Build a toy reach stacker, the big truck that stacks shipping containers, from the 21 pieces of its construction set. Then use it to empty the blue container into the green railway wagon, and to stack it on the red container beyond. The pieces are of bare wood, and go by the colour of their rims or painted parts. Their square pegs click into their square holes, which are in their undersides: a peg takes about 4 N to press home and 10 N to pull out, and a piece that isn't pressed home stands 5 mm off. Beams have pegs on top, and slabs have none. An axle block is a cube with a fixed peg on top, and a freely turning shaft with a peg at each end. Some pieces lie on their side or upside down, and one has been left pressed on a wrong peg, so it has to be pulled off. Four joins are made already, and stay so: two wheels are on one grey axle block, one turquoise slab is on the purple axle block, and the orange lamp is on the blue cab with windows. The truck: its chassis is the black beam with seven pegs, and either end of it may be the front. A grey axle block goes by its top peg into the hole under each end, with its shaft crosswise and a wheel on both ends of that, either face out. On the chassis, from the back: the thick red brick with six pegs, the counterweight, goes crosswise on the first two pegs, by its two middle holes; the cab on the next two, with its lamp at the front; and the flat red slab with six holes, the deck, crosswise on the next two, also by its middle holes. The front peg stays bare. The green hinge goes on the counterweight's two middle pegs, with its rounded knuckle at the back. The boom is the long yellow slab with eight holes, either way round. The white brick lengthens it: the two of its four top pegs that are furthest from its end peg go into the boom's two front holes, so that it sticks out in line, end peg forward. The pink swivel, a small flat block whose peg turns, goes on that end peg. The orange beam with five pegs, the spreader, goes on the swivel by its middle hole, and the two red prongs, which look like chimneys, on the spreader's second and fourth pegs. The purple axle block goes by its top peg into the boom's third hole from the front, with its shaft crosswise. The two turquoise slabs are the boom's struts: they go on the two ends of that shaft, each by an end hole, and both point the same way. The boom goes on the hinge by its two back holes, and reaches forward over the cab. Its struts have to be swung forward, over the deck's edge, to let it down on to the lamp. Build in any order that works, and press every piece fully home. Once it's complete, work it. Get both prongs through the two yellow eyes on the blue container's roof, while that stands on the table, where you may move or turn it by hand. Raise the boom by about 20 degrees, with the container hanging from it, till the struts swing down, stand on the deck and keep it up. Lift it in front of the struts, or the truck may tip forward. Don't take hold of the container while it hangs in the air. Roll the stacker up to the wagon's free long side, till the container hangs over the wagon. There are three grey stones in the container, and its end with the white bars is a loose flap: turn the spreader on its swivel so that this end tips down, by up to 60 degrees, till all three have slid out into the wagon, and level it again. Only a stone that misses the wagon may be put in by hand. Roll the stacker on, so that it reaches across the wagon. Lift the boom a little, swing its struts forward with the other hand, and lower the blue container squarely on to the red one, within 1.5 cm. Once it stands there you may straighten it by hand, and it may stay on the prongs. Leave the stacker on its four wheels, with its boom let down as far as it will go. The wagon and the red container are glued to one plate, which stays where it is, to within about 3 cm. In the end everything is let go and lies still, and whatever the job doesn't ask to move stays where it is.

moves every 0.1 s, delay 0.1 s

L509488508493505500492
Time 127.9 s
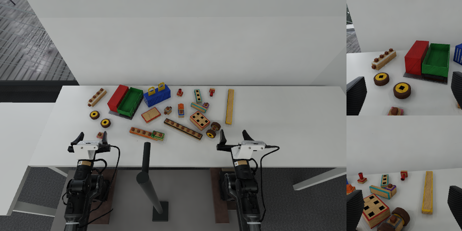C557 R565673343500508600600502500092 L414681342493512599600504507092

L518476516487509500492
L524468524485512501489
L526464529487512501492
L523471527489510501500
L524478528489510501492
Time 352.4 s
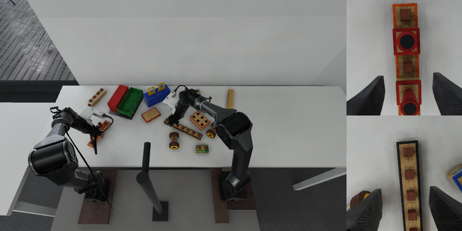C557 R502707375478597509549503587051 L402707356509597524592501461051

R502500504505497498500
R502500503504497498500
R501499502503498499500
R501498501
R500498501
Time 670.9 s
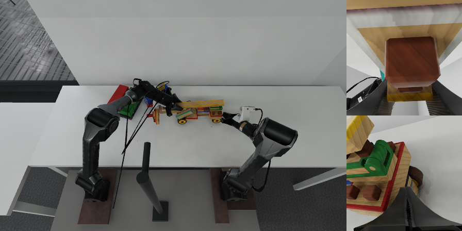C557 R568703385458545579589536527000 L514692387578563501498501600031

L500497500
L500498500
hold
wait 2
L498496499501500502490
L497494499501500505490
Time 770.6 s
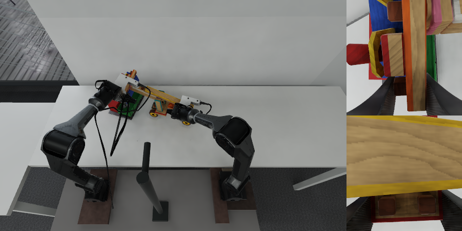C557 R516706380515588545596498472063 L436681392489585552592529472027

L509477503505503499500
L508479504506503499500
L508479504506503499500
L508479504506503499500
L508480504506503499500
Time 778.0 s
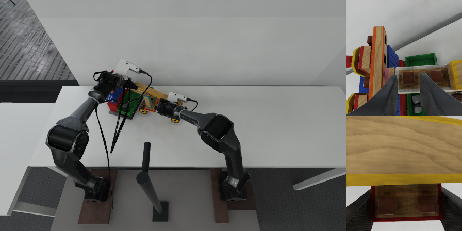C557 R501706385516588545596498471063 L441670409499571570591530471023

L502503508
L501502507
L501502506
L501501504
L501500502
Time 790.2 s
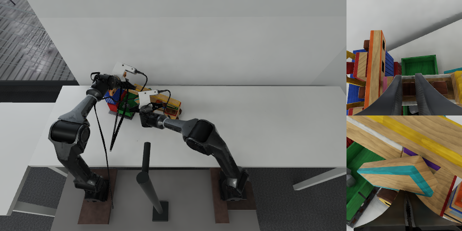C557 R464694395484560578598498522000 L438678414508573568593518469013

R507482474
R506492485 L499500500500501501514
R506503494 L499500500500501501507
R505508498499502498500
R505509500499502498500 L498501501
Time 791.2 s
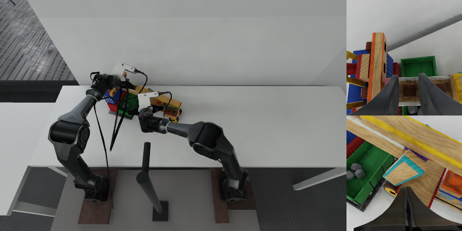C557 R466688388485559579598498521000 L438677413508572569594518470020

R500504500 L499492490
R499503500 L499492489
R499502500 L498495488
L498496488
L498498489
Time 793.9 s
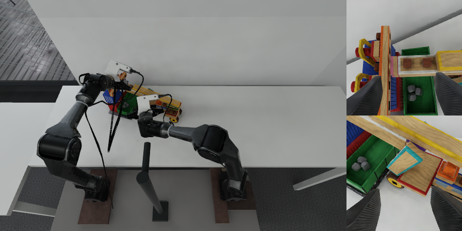C557 R467683379485559579598497521060 L437666401508572569593518469060

R506492487 L499493493
R504494489 L499494494
R504495491 L499495495
R504496491 L499496496
R505496491 L499496496
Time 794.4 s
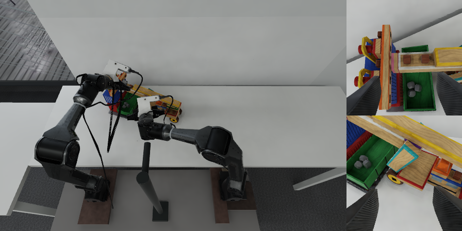C557 R468680375485559579598497521060 L436663399508572569593518470060

R504496491 L499496496
R504498494 L499497497
R503499497 L500498498
R503501498
R503501499
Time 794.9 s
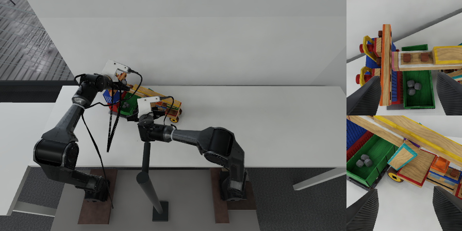C557 R468678373485559579598497520060 L436662398508572569593518470060

R502501499
R502501499
R502501499
hold
hold
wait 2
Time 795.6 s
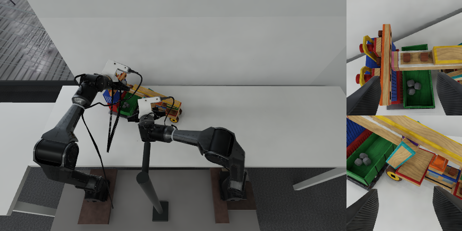C557 R469679373485560579598497520060 L436662398508572569593518470060

hold
hold
hold
hold
hold
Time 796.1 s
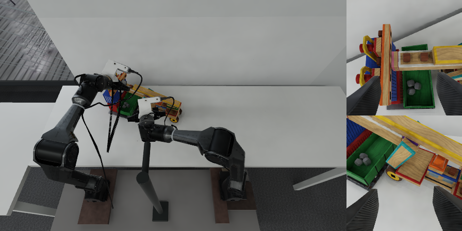C557 R469679373485560579598497520060 L436662398508572569593518470060

hold
hold
hold
hold
hold
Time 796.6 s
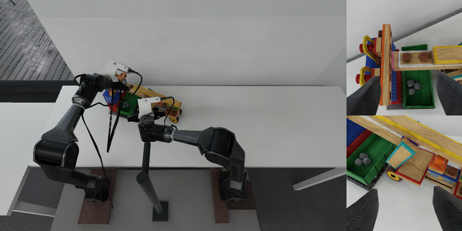C557 R469679373485559579598497520060 L436662398508572569593518470060

done
